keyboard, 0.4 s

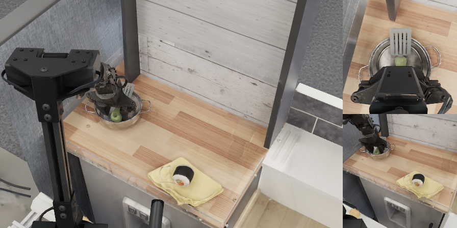R -112 729 656, 10 95 31, 96 -1 -28, 32. Camera 753, 0 75 66, 100 0 0

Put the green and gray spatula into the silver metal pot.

> d14 r78 s17 z20
